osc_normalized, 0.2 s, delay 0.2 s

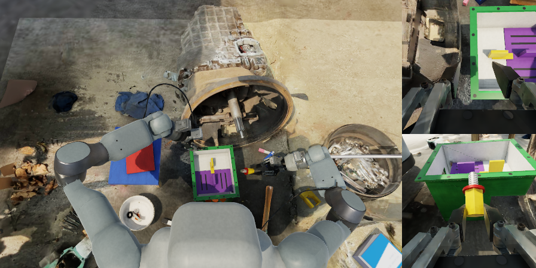R 401 -198 168, -10 90 -43, 99 11 0, 24. L 502 34 241, 6 -53 -84, -99 -11 0, 46. Camera 7 17 1583, 38 1 -93, 2 -100 -1

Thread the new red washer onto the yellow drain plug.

[-0.003, 0.002, -0.075, -0.067, -0.008, -0.002, 1.00, 0.000, 0.000, 0.000, 0.000, 0.000, 0.000, 0.09]
